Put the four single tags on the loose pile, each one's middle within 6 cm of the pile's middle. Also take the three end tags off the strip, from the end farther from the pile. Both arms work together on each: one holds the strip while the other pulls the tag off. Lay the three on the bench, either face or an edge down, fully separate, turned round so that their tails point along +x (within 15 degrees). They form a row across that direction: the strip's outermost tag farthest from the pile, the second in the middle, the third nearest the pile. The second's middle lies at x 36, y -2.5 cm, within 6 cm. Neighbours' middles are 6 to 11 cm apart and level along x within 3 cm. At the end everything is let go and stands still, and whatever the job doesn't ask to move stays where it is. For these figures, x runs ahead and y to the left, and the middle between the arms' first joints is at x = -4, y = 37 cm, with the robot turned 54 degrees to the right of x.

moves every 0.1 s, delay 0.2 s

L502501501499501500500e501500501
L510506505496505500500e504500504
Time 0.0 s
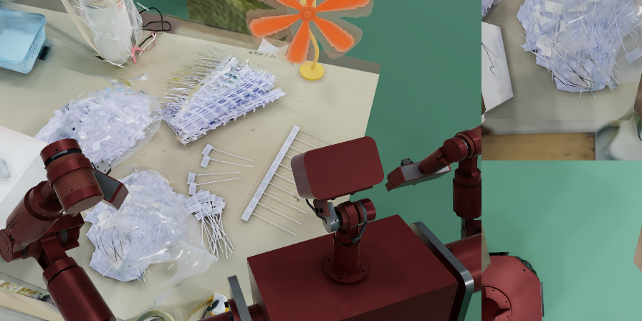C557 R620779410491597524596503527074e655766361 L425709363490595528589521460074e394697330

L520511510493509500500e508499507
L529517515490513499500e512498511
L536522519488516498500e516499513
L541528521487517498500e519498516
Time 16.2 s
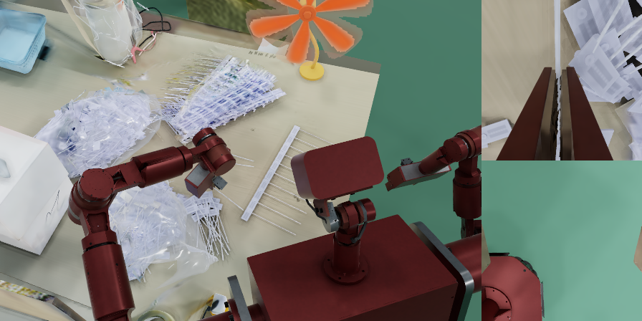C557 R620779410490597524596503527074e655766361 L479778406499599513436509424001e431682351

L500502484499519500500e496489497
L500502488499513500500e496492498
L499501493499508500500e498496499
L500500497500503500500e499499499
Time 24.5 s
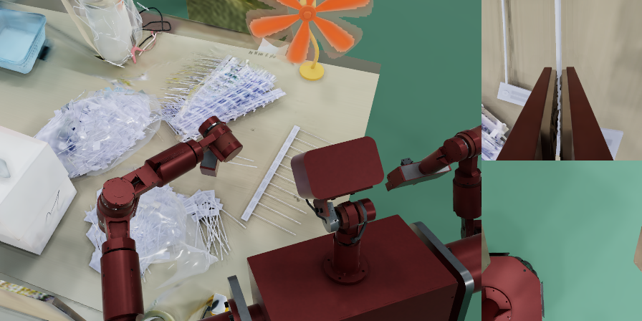C557 R620779410490597524596503527074e655766361 L483777430500595530478529407001e438694353

L508498475498526504500e488482497
L506499469497529505500e486479496
L505500465497531504500e486478495
L502501461496530503500e485477494
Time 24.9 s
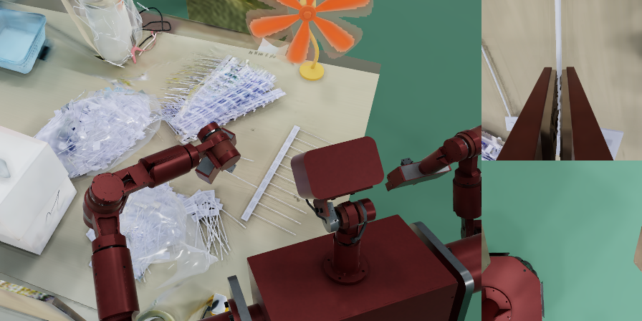C557 R620779410490597524596503527074e655766361 L486777421505596526445525420001e434688352

L499501459496527503500e486478494
L497502461496525502500e487480493
L496502466496521501500e489484494
L496501473497515501500e492488495
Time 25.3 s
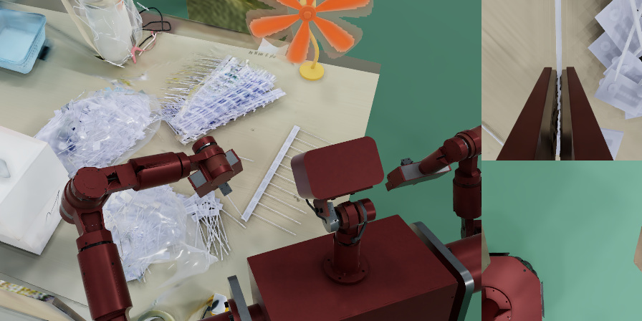C557 R620779410490597524596503527074e655766361 L487777404510598518415517451001e428679350

L498500484499508500500e495492497
L499499494e498496499
hold
hold
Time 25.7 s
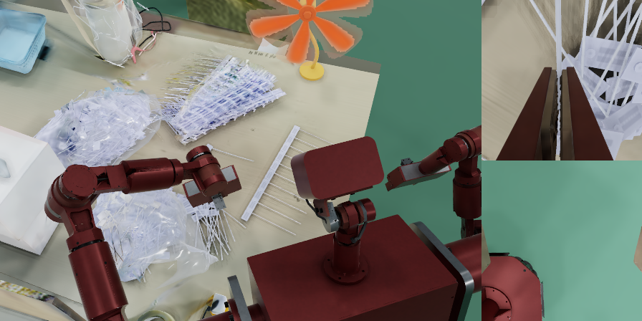C557 R620779410490597524596503527074e655766361 L486778394512599512407516467001e425675348

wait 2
L500507500500501501500
L500512500
L500513500
L500508500
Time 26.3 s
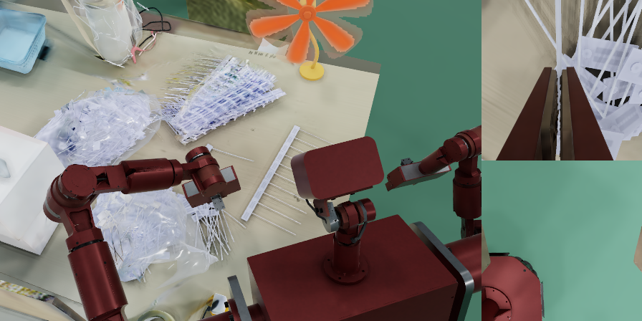C557 R620779410490597524596503527074e655766361 L486779394512599512407515468001e425675348

L501506500
L500507500
L500504499499500500515
L500501500499500500515
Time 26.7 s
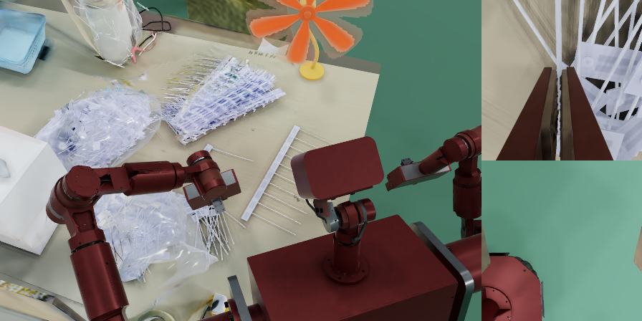C557 R620779410490597524596503527074e655766361 L486783394512599512406515468001e426677349

L500501500500500500505
hold
hold
hold
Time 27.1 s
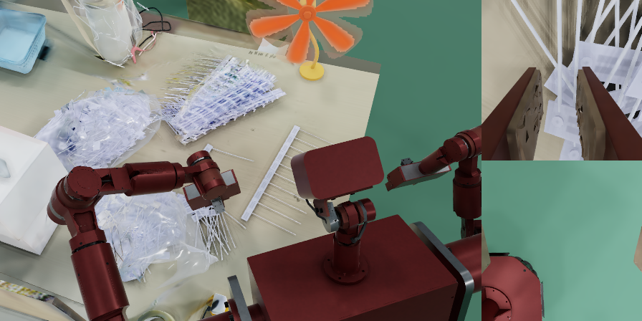C557 R620779410490597524596503527074e655766361 L486784394512599512406515468015e426677349

L500492500500500500522
L500484500500500500522
L499477506500500500506
L498475512
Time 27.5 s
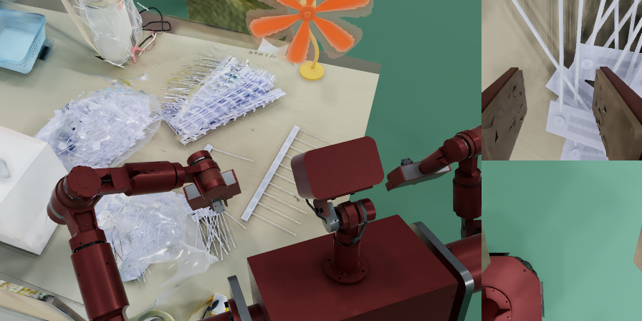C557 R620779410490597524596503527074e655766361 L486782394511599512406515468034e426677349

L498485509
L500496502
hold
hold
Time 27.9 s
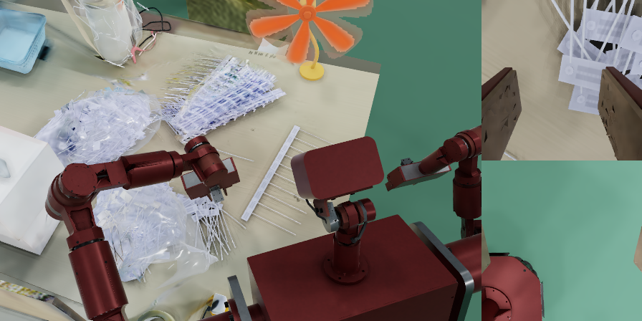C557 R620779410490597524596503527074e655766361 L485774398511599512406515468037e426673348

hold
L501500505501498500500e501502501
L503501518503493499500e504509503
L506502533506487499500e508517506
L507503545508482498500e513525508
L506504551509478497500e516531508
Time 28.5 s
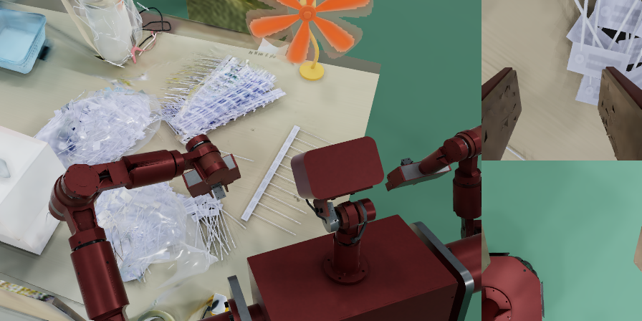C557 R620779410490597524596503527074e655766361 L486774403511598516409517461037e427676349

L504505553509474496500e518535507
L500507551508472495500e520536506
L495510544507471495500e520535504
L491512536506472495500e519533502
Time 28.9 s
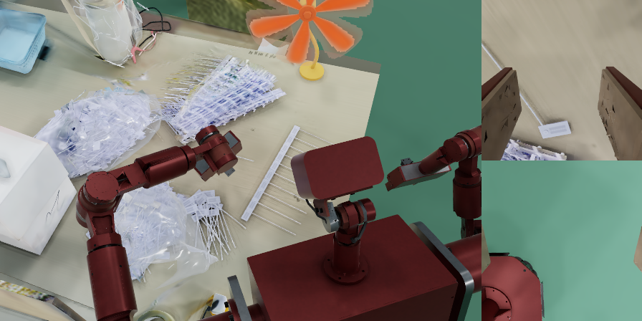C557 R620779410490597524596503527074e655766361 L488775425507594532430528434037e434688352

L490512527505476496500e516528500
L491510518504482497500e513522499
L494507509502490498500e507513499
L498503503501496500500e503505500
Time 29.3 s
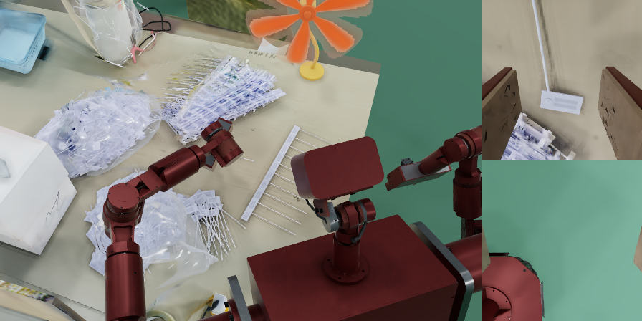C557 R620779410490597524596503527074e655766361 L483779439499591542462538416037e441700353

hold
hold
hold
hold
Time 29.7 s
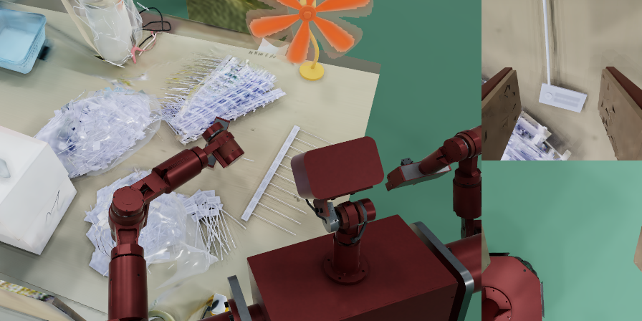C557 R620779410490597524596503527074e655766361 L482780441497590543468540414037e442703353

L500505504500501500478
L501509509499501499478
L502507507499500499492
L503507506
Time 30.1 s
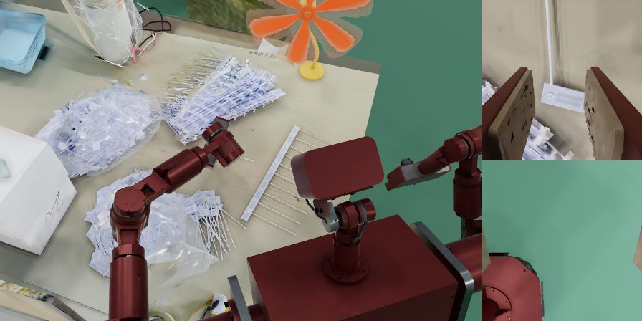C557 R620779410490597524596503527074e655766361 L482781443497590543467540414020e444704353

L502509509
L502508507
L502509504
L500512504
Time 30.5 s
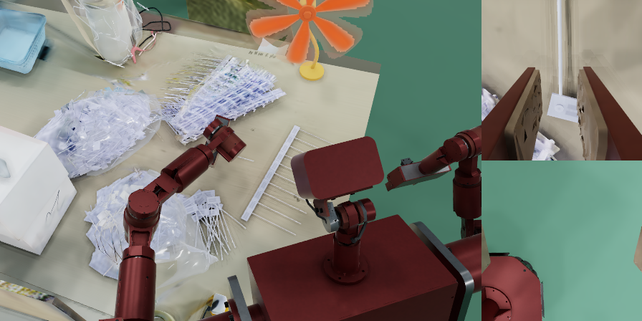C557 R620779410490597524596503527074e655766361 L482785446498591542467539414016e450707353

L500511503
L501507502500500500495
L501505502500500500495
L501504502500500500494
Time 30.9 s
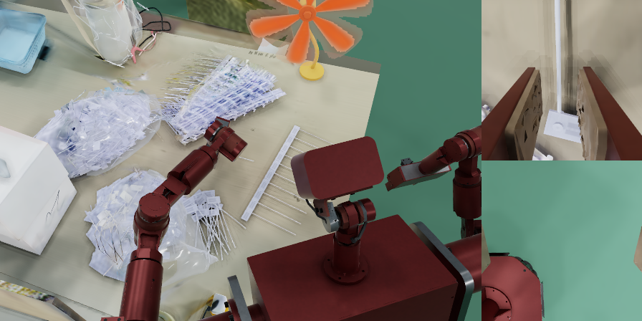C557 R620779410490597524596503527074e655766361 L482789448498591542467539414014e455710352

L501504501500500500495
L501502501500500500493
L500500500500500500495
hold
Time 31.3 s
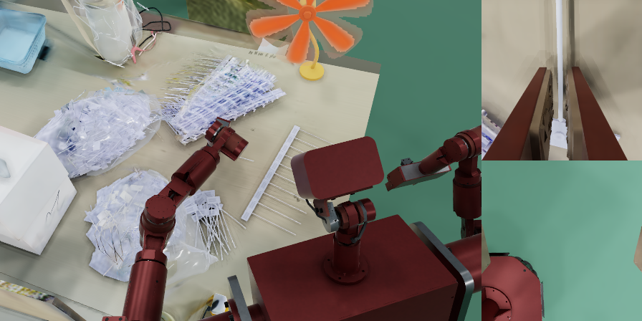C557 R620779410490597524596503527074e655766361 L482790448497590543468539414003e458711352

hold
L500494500
L500488500
L499482494e477479505
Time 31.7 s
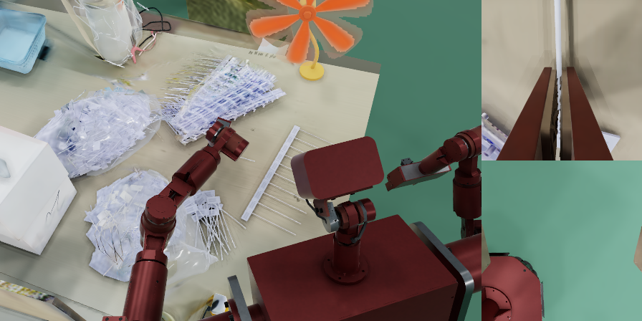C557 R620779410490597524596503527074e655766361 L483790448498591542467539414001e457710352

L499477489e468474505
L495473483
L497471477
L497482486
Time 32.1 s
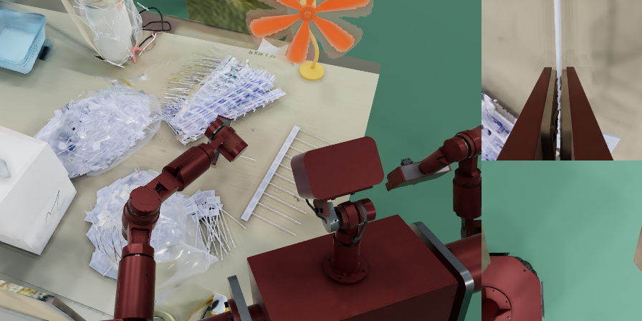C557 R620779410490597524596503527074e655766361 L484783444498591542468539414001e449703353

L497494498
hold
hold
hold
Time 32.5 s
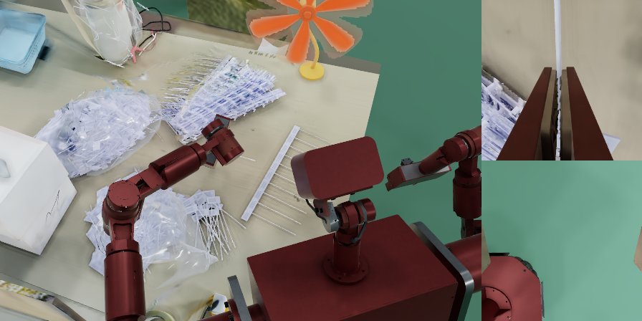C557 R620779410490597524596503527074e655766361 L483776440498591542467539414001e441698353

hold
L501499498500502500500e497498500
L502498493500506501500e493494499
L503496487500511503500e488489499
L504495480499516504500e484484498
L503496472498519505500e480479496
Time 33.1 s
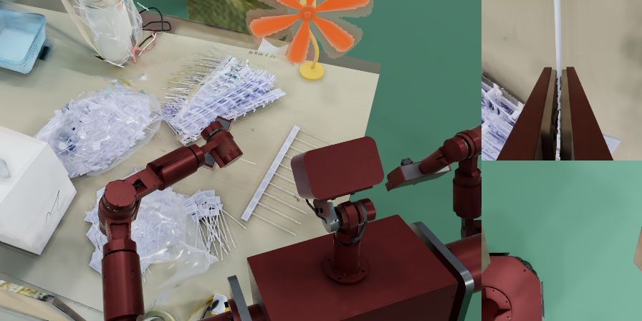C557 R620779410490597524596503527074e655766361 L484776437499591542461539416001e438696353

L500498464497520506500e477477494
L498499457496521505500e476475493
L496501451495521504500e475475491
L493502448495520504500e476476490
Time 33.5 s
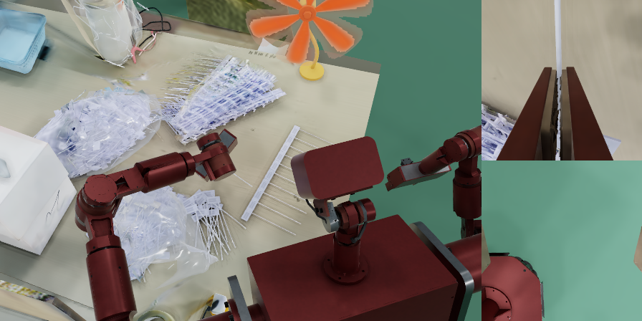C557 R620779410490597524596503527074e655766361 L485775424504592538436532430001e430688351

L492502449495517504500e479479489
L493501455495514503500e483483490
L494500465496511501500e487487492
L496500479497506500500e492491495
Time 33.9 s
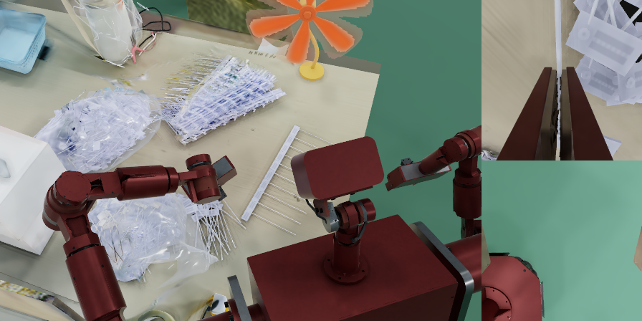C557 R620779410490597524596503527074e655766361 L483777402508595529417523449000e421679347

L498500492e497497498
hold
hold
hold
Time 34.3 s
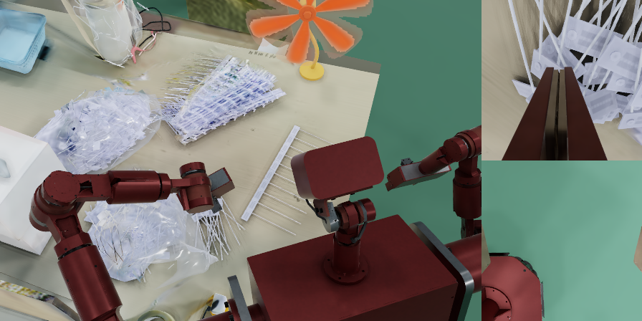C557 R620779410490597524596503527074e655766361 L482777394510596525413521455000e418675345

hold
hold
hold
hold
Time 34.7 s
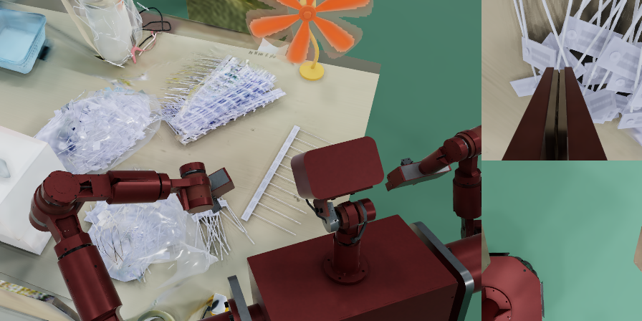C557 R620779410490597524596503527074e655766361 L482777394510596525413521455000e418675345

L505502500498499502540
L509503499496498503540
L511504498496498503520
L509504499496498502500
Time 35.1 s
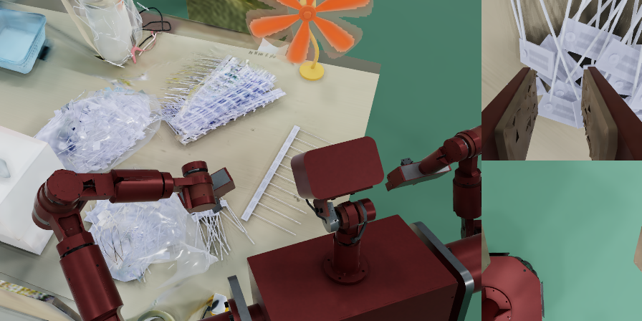C557 R620779410490597524596503527074e655766361 L483777394508597523413518453030e420675346

L508503499496498502500
L507502499497498502500
L507502499497499502500
L506503499497499502500
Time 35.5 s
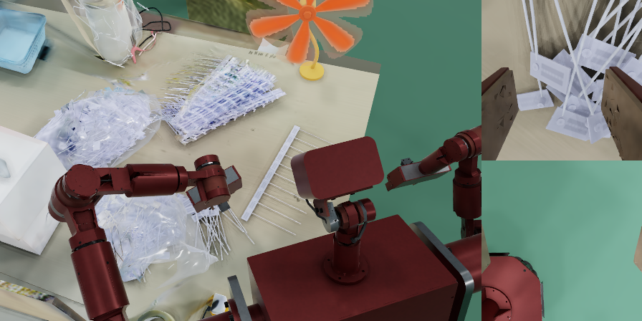C557 R620779410490597524596503527074e655766361 L486778394504598518415513450040e427675349

L506503499498499502500
L506502499498499501500
L504501499
L503501500498499501500
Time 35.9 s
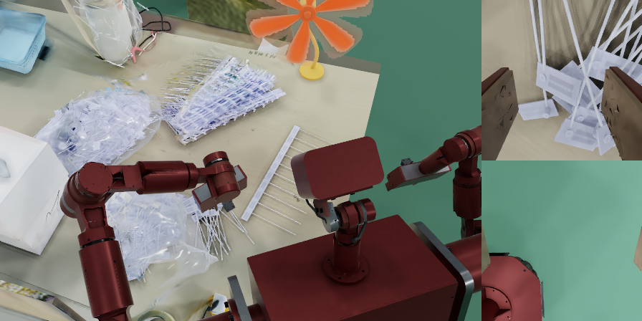C557 R620779410490597524596503527074e655766361 L488779394501599514415508448040e432676351

L503501500
L504502499499499501500
L504502499498499501500
L503501500
